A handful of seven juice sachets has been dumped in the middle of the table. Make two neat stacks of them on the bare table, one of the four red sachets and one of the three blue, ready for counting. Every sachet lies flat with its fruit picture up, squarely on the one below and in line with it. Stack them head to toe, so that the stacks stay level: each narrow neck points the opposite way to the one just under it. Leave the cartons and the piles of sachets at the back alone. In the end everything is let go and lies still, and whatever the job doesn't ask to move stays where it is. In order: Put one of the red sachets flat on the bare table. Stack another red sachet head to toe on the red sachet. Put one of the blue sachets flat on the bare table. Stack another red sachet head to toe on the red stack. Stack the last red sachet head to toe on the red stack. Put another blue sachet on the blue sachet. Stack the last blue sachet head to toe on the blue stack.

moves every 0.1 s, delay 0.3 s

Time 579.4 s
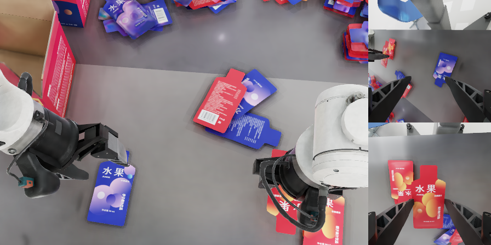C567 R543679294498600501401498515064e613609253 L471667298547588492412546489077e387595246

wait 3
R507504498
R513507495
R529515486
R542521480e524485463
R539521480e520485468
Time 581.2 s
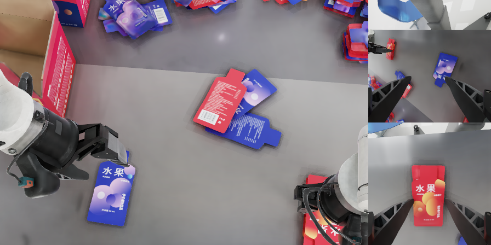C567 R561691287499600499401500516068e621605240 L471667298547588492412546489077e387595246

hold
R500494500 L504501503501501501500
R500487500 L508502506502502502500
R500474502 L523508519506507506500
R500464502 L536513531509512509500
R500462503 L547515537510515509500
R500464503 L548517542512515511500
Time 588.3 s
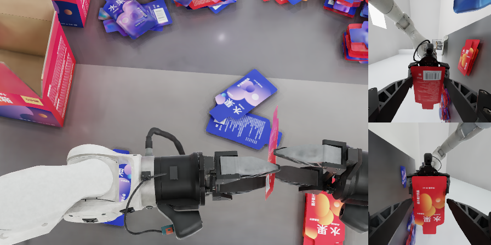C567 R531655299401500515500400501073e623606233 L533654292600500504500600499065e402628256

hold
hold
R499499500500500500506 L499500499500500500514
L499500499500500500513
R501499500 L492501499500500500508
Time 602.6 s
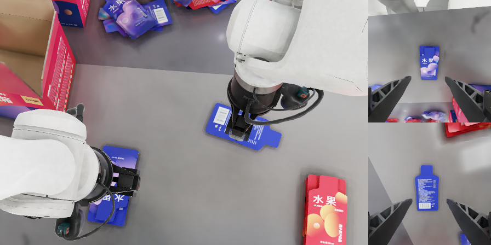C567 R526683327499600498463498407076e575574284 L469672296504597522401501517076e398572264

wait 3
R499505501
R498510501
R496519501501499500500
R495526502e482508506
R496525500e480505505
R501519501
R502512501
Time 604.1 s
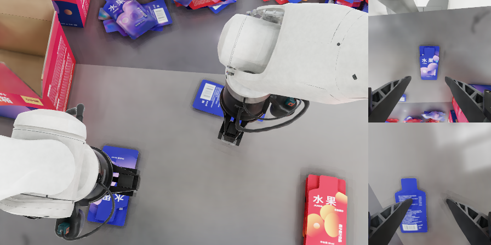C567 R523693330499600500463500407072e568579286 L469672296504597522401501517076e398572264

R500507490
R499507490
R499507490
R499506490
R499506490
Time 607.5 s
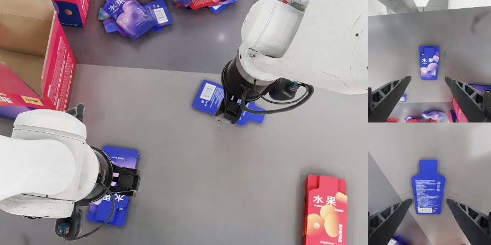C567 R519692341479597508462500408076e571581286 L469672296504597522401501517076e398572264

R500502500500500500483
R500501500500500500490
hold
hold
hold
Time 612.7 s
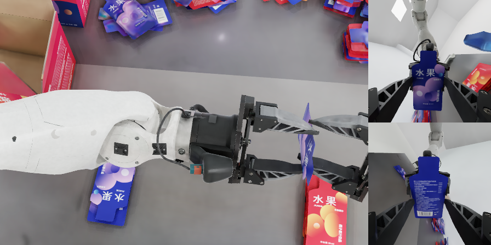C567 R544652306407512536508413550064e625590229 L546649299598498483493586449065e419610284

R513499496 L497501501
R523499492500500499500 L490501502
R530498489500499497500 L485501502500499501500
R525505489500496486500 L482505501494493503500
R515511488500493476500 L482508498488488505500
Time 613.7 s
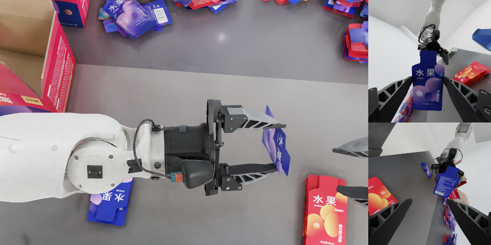C567 R557660295416550522466421551076e626594211 L534653302599508508500572430065e407607276

R500507489500491478500 L475512489472472511500
R500504494500495489500 L474513490472472511500
R499500498500498497500 L474512490472473511500
L474512492473472512500
L475512492473472512500e515521513
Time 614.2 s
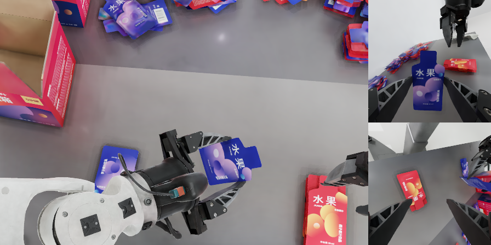C567 R560666288452587508422453541076e626592213 L519663299577545544533531411065e397606264

L474514492472472512500e519522516
L471515493471470513500
L469516495470468514500
L468515496470467515500
L469514498471468514500
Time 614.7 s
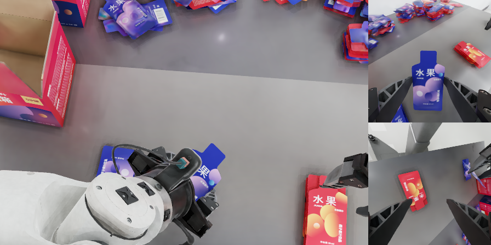C567 R560666288453588507421455540076e626592214 L504671295539582541571501430065e402612269

L473513501475472512500
L481509502484480508500e507486512
L489505503491488505500e504483510
L494503502496495503500
L498502502
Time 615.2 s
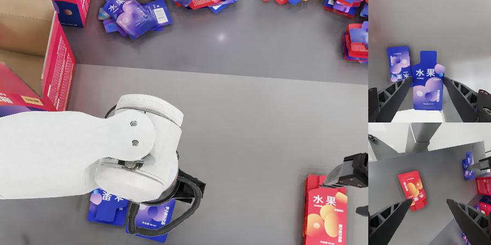C567 R560666288453588507421455540076e626592214 L490679292504600505597498476065e411613278

hold
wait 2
L493503503
L487506506
L471514513
L458521517e474486479
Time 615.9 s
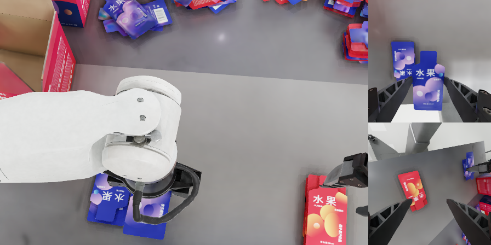C567 R560666288453588507421455540076e626592214 L487680293500600500599500483065e412609279

L461520515500500500500e478485482
L471514513
L486513506
L495514501
L500510498
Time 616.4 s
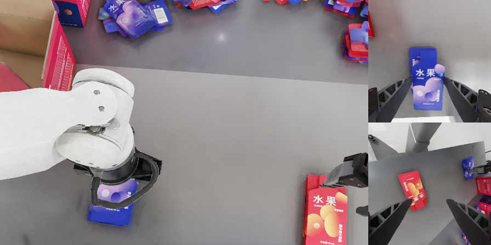C567 R560666288453588507421455540076e626592214 L473687299500600500599500483065e403605273

L500504499
L500502499499500500514e501494503
L500502499499500500513e501493503
L500500501500500500508
hold
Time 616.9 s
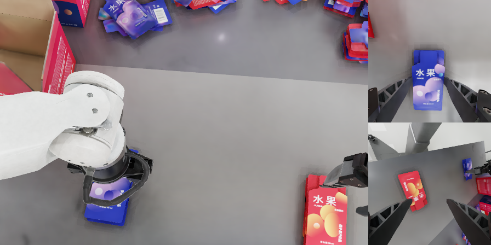C567 R560666288453588507421455540076e626592214 L469691301500600500599500483067e402605271

hold
hold
hold
hold
hold
hold
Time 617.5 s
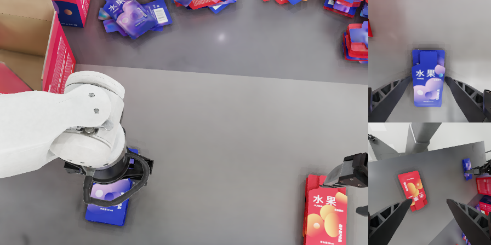C567 R560666288453588507421455540076e626592214 L469692301500600500599500483076e402604272

L500494500
L500488500
L499474501
L500463501
L501457502
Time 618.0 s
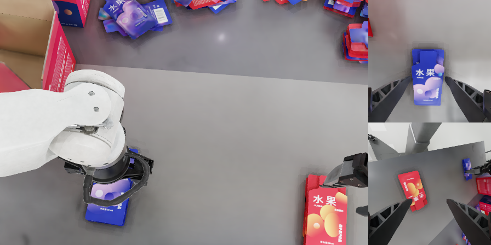C567 R560666288453588507421455540076e626592214 L470690301500600499599500483076e402603272

L500456502
L499463502e496477498
L500470502e498477499
L499484501
L499494501
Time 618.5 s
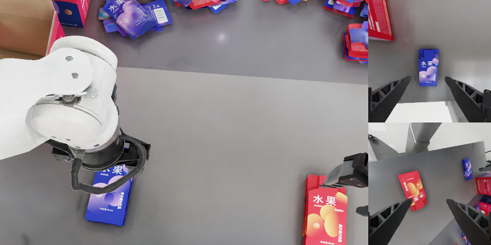C567 R560666288453588507421455540076e626592214 L470671300500600499599500483076e400596271

L498499499
Le499493499
Le500494499
hold
hold
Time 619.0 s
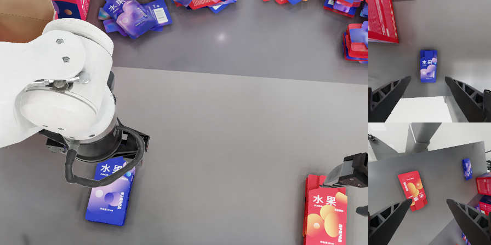C567 R560666288453588507421455540076e626592214 L470665301500600500599500483076e400591271

hold
hold
hold
hold
hold
hold
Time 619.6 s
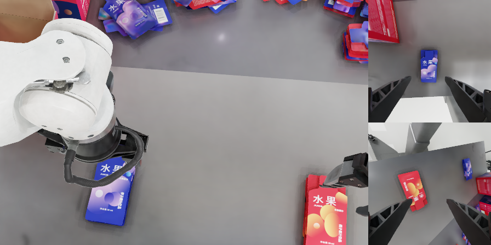C567 R560666288453588507421455540076e626592214 L469665301500600500599500483076e400590271

hold
hold
hold
hold
hold
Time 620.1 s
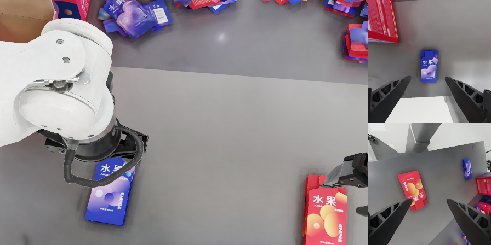C567 R560666288453588507421455540076e626592214 L469665301500600500599500483076e400589271

hold
hold
hold
hold
hold
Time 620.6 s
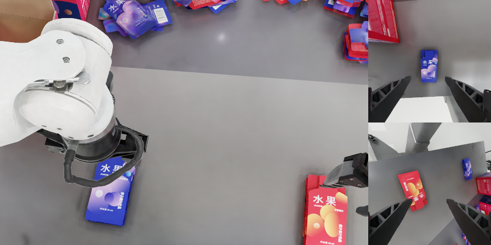C567 R560666288453588507421455540076e626592214 L469665301500600500599500483076e400589271

done
